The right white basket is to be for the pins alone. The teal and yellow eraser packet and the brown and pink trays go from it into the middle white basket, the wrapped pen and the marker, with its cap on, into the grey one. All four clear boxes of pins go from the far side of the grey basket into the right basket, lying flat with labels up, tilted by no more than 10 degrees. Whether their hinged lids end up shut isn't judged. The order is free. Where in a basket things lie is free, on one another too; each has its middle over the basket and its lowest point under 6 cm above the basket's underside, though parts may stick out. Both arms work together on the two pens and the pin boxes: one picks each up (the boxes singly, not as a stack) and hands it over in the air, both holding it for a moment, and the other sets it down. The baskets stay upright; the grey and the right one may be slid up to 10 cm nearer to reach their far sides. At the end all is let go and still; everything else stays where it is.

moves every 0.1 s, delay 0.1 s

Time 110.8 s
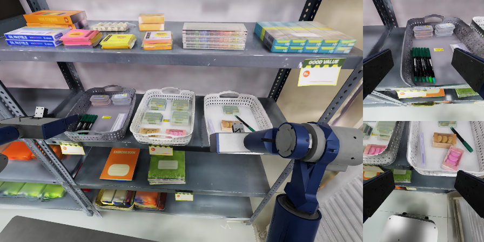C542 R536606341498576565600501502086e543609258 L387607375506547588600500493086e366623261 E510542

B519496498
B519496497
B519496497
B518495497
B518495497
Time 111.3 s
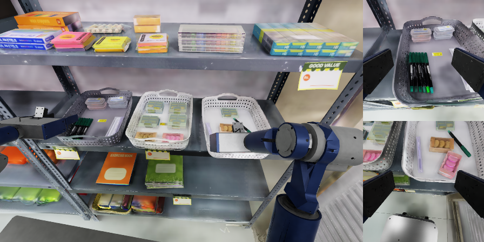C542 R538607344498576565600501502086e545610261 L389608376506547588600500494086e368624262 E510542

B518495497
B519496498
B519496498
B519496497
B519496497
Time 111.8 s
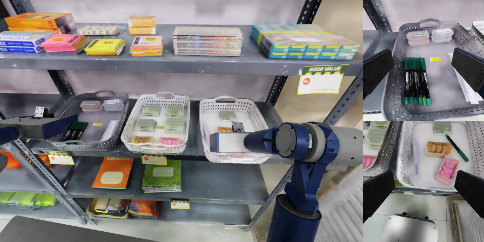C542 R537607342499576565600501501086e544610259 L389608376506547588600500493086e367624262 E510542

B519496497
B519496497
B519496497
B518495498
B518495498
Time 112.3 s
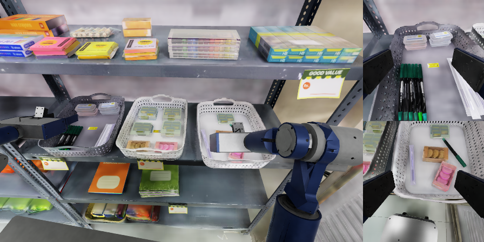C542 R535607343498576565600501502086e542610260 L386608377506547588600500493086e365624262 E510542

B518495497
B519496497
B519496497
B519496497
B519496497
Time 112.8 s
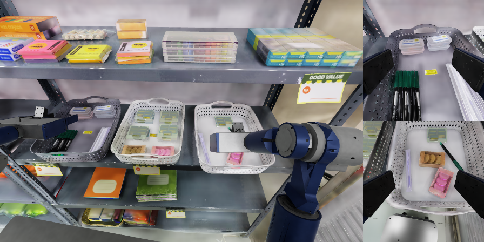C542 R537606342498576565600501502086e544609259 L388607375506547588600500493086e367623261 E510542

B519496498
B519496498
B519496497
B518495497
B518495497
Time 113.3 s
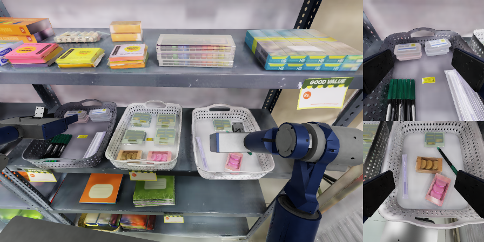C542 R537606343498576565600501502086e544609260 L388606376506547588600500493086e367623262 E510542

B518495497
B519496498
B519496498
B514497498
B509498499
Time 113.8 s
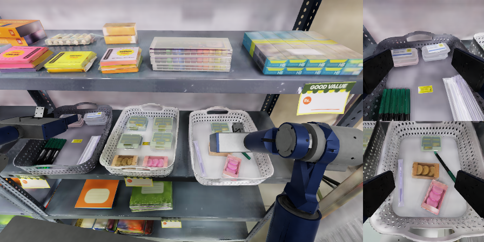C542 R536604341498576565600501502086e543606257 L386604373506547588600500494086e366621259 E510542

hold
hold
hold
hold
R504509499498506500480
R504509499498506500480e505503501 Le499499500
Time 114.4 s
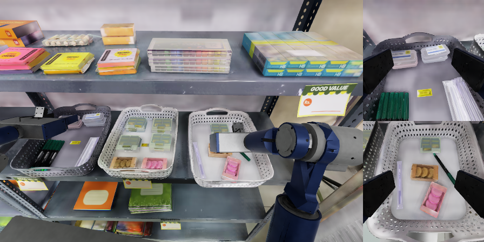C542 R536604340499577564600501500080e543607257 L386604373505547588600500494086e365621258 E510542

R505511500498507500493
R515529500495519501500
R522543498493527501500
R517535498495521500500
R507514499498508500500e504502501 Le500499501
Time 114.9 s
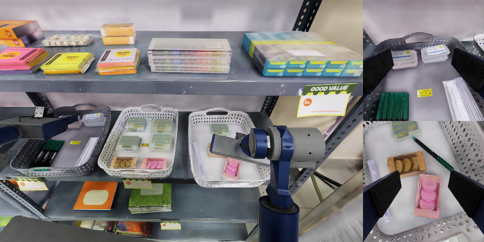C542 R543618340517582555595501469068e544609255 L386604373505547588600500494086e365620258 E510542

R506511500498507500500
R505508500499506500500
R501502500
hold
hold
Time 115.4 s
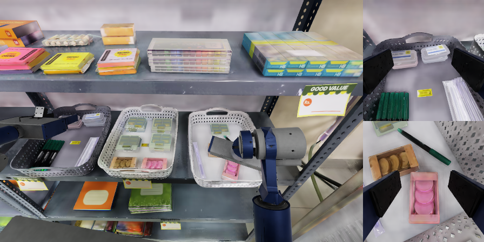C542 R545623340522583551592500461067e545610254 L386604373505547588600500494086e365620258 E510542

hold
R500503500
R500507500
R500514499
R500519499
R500516500
R500511500
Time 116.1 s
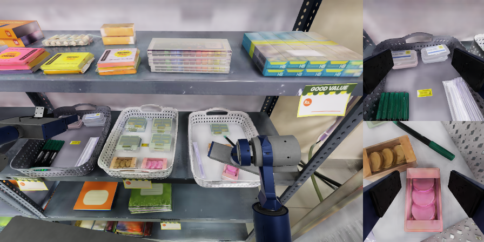C542 R545629340522583551592500460067e546612252 L386604373505547588600500494086e365620258 E510542

R500505500
hold
hold
hold
R500499500500500500460
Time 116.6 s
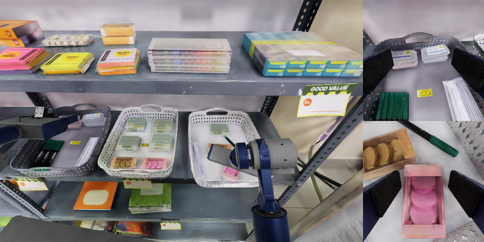C542 R545631340522583551592500460067e547614251 L386604373505547588600500494086e365620258 E510542

R500499500500500500460
R500500500500500500460
R500500500500500500460
R500499500500500500460
R500498500
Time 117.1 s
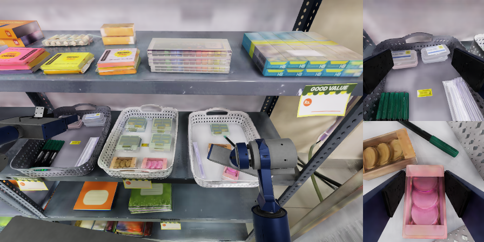C542 R545631340522583551592500460051e547613251 L386604373505547588600500494086e365620258 E510542

R500498500
R498489500
R497481500500498500490
R482473502500491501490
R484482502500492501490e499493510 Le499499500
R479480503501491502490
R460473505501481502490
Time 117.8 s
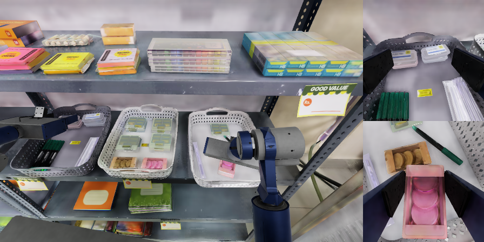C542 R539621340516583553596501470051e544609255 L386604373505547588600500494086e365620258 E510542

R470482503501486502490e499491510 Le500499501
R468482503501485502490
R476487503500488501490e500492510 Le500499500
R466489504502485501490
R447487506504476501490
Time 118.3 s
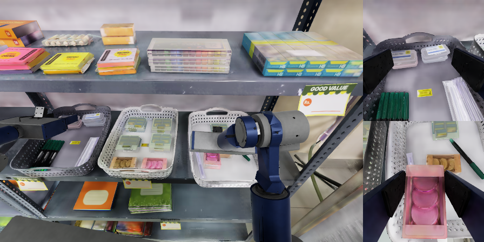C542 R521612342497583556600504499051e543604260 L386604373505547588600500494086e365620258 E510542

R437490505506473502490
R437495505507473502490
R437496505508473502490
R437497505508474502490
R444507503504475500490
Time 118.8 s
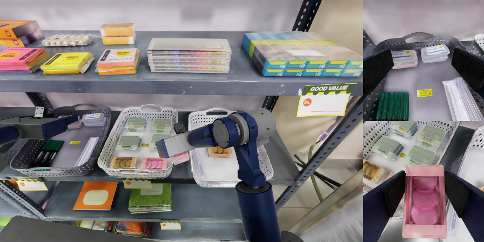C542 R488608344466575557588504548051e542603261 L386604373505547588600500494086e365620258 E510542

R451515501502476498490
R469523500499483497490
R484528499495490495490
R493526499494496494490
R499521500494499494490
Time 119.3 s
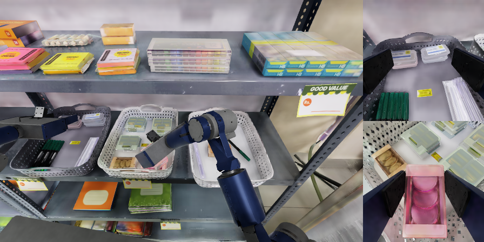C542 R469620343454578542567501574051e542600264 L386604373505547588600500494086e365620258 E510542

R500514500496500496490
R500508500498500497490
R500504500
hold
hold
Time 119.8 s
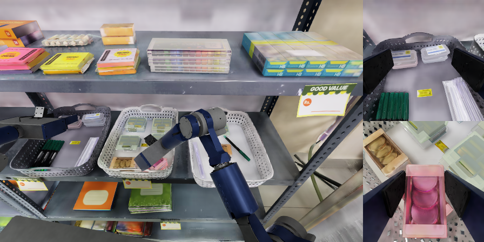C542 R469625343458583537567500574051e540596266 L386604373505547588600500494086e365620258 E510542

hold
R500500500500500500514
R500500500500500500514
R500500500500500500508
hold
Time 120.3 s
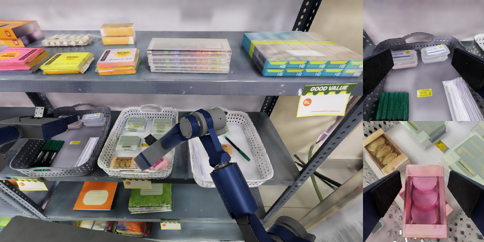C542 R469625343458583537567500574066e541597266 L386604373505547588600500494086e365620258 E510542

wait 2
R500495500501500502500
R500491500503500503500
R503482500506501505500
R507474500507502507500
R521473502506503505500
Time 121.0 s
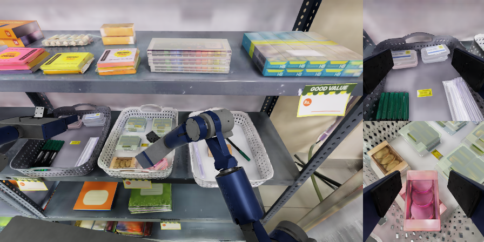C542 R470619344454577543568500573065e542600265 L386604373505547588600500494086e365620258 E510542

R533474504505504502500
R545483507504505499500
R554492509502506497500
R558497510502506496500
R558499510502506496500
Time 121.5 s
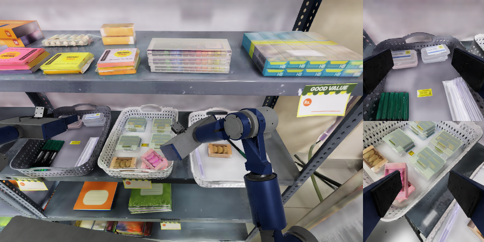C542 R492610347457574553574495567065e549605265 L386604373505547588600500494086e365620258 E510542

R558500510501506497500
R558500511501505497500
R557507510500505496500
R556513509499506497500
R555518508498506497500
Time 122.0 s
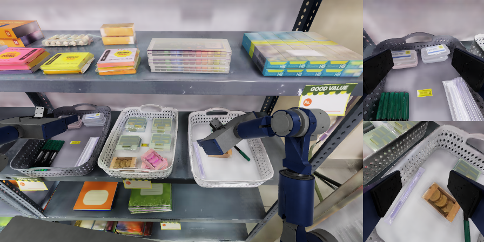C542 R523612354468575558580489559065e561610269 L386604373505547588600500494086e365620258 E510542

R554523508498506497500
R551524507498506498500
R549522507498506498500
R536516505498504498500
R523510503499502498500
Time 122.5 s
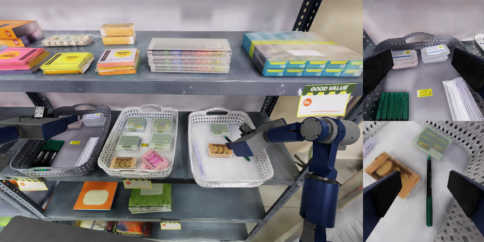C542 R551623359478578558586487550065e573616268 L386604373505547588600500494086e365620258 E510542

R510504502
R502501500
hold
hold
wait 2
R498503501499500501464
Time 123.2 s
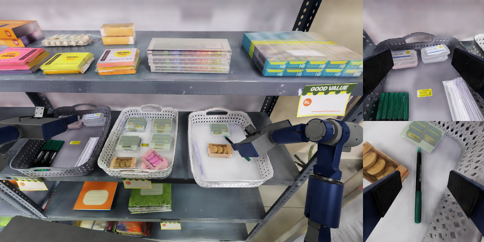C542 R555624359480579558586486549065e576617268 L386604373505547588600500494086e365620258 E510542

R496506502499500502464
R494512504498500503487
R492518506497500504500
R494514505498501504500
R497509504
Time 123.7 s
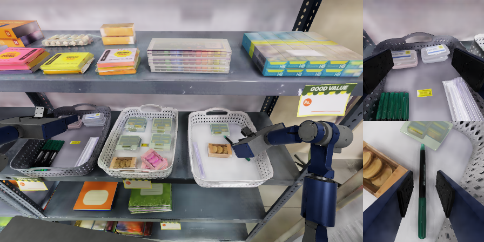C542 R552630362476580556587491549031e575617267 L386604373505547588600500494086e365620258 E510542

R499505502
hold
hold
hold
R500500500500500501469 L510499499500506504460
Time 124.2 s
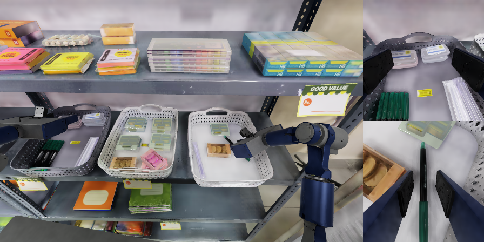C542 R552632362476580556587492549031e574618266 L386604373505547588600500494086e364620258 E510542

R500500500500500501469 L521499498501512508460
R500499500500500500491 L539498496503522515471
R500498500500500500491 L555498495504531521483
R499490500502499500491 L560497492506532521494
R499482500504499500491 L561496490509532521500
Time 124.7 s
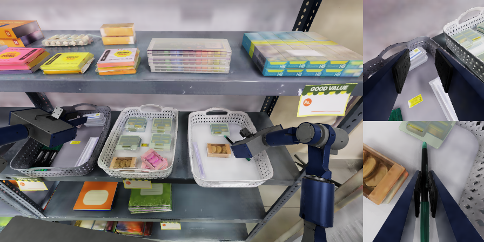C542 R552632362475579555587493549009e574618266 L406604371527547584586527458035e356612260 E510542

R488474501508495497491 L562496489511532521500
R477470502512491495491 L561496488512531520500
R462470502515485492491 L561495487514530519500
R450471503517481489491 L561494487515530518500
R445473503518479489491 L559493487517528516500
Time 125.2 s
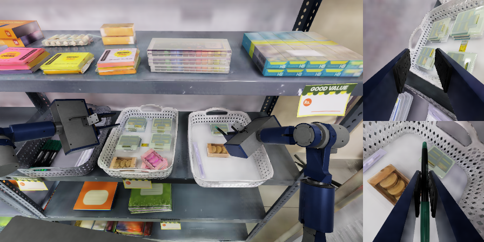C542 R539618363471569566575474560009e574617266 L441602366556547569531565431034e347599273 E510542

R444476503518479488491 L557493487519526515500
R443483502516481488491 L542495490514519510500
R441488502515482488491 L526494494509512506500e506491518
R440491503515482487491 L512497498504505503500e501492510
R440493503514483487491 L503498500
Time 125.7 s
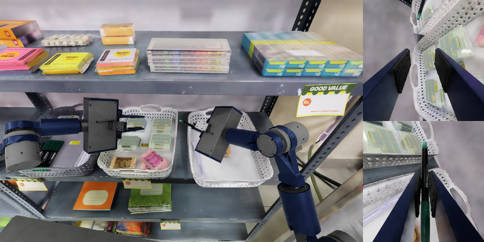C542 R512605366458554573540439568009e577613270 L468598364569545557492583445034e354591292 E510542

R443492503514484488491
R446491503514485489491
R462493502510490492491
R477494501507494495491
R489497500503497498491
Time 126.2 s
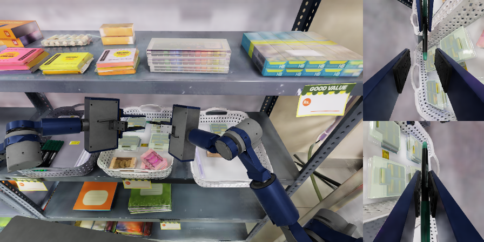C542 R485602367449545573510419557009e573607275 L469597364569545557492583445034e355591292 E510542

R498499500
hold
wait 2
L503502502500500500495
L506505504500500500495
L513508508
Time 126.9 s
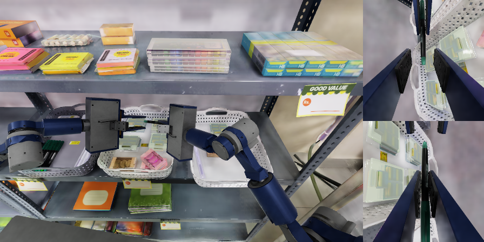C542 R484601367449545573508417556009e573607276 L469598365569545557492583445030e356591293 E510542

L518511512
L515508509
L510504506
L505502503e502498503
L501500501e498496501
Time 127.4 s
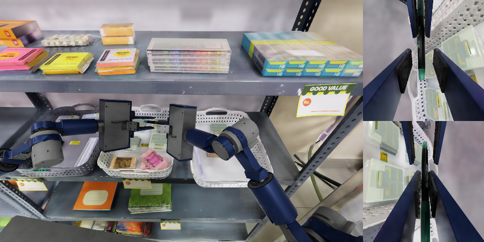C542 R484601367449545573508417556009e573607276 L476603369569545557492583445030e362596297 E510542

hold
hold
hold
L500499500500501499470
L500499500500501499470
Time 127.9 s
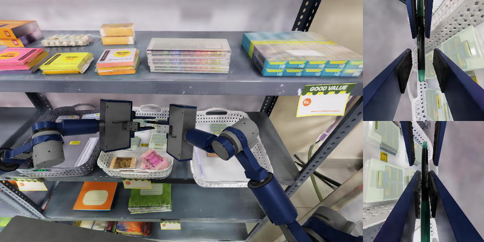C542 R484601367449545573508417556009e573607276 L476603369570544556492583445019e362596297 E510542

L500500500500500500491
L500499500500500500492
L500500500500500500492
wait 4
R500499500500500500540
R500500500500500500540
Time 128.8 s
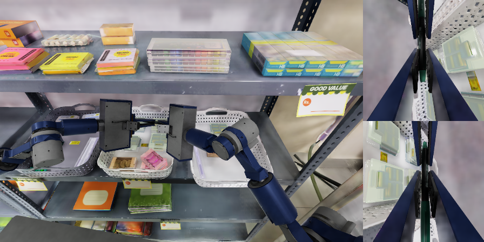C542 R484601367449545573508417556018e573607276 L476603369570544556492583445009e362595297 E510542

R500500500500500500539
R500499500500500500518
R500499500500500500505
hold
hold
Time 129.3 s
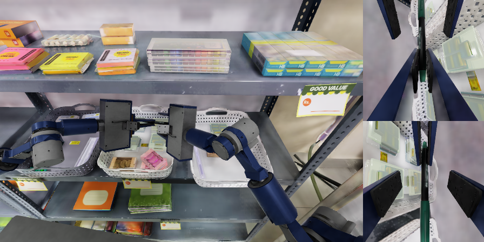C542 R484601367449545573508417556065e573607276 L476603369570544556492583445009e361595296 E510542

hold
R503498497 L498499501
R505496493 L496499501
R512491485499502501500 L481502502496494499492
R520486478498504502500 L466504503492489497492
R530487477495506504500 L452508502486480495492
R537490478492507506500 L442511500480471493492
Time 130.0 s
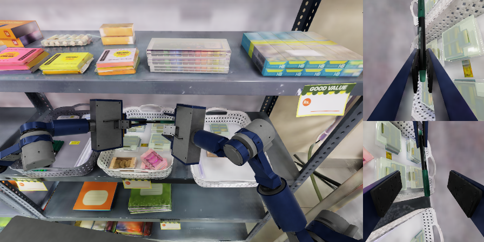C542 R491596360450546574512419558065e575609274 L465604370564547561503578437009e357594292 E510542

R539504494489504507500 L440509497478469491492
R539518508488499508500 L440507495477468490492
R541528518487496509500 L440503493476469489492
R541534523487494510500 L441499491476470488492e482477494
R539533516481496509500 L442501489478469488492e484480492
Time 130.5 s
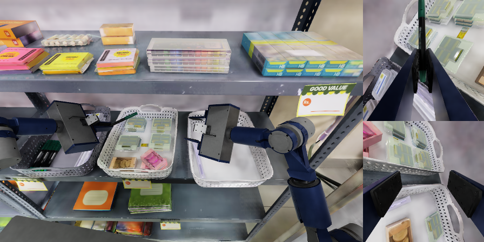C542 R512604362443553563522436574065e586612274 L432607367536566566559539429009e352593285 E510542

R537531508475497508500 L442503488480469489492
R532524495468498506500 L444511486483468491492
R528520483462500504500 L447519484486466493492
R519512485471500502500 L450522483488467494492
R512505490481500501500 L452522484489468495492
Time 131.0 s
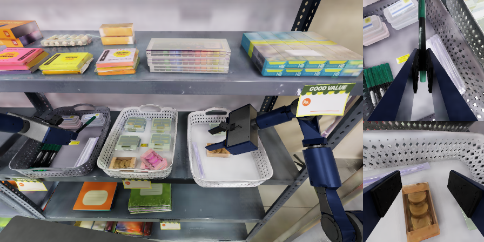C542 R530619361436572526524488596065e595604283 L401613359511582557596506473009e348590279 E510542

R505503495491500501500 L466516488492476497492
L479510492495485498492
L490504497497494499492
hold
hold
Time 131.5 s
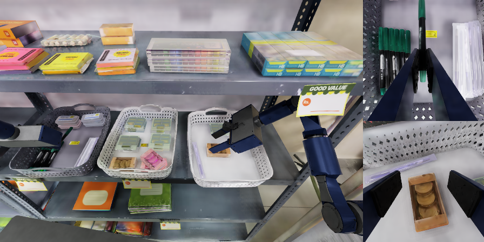C542 R532621359435574516524500597065e595599287 L388619354498587549600500504009e348593276 E510542

hold
hold
R499503500500497499500 L500503500501500500492
R498507499500494499500 L500506500
R497513499499490499500 L500512499503500500492
R495519499499486498500 L500516500505500500492
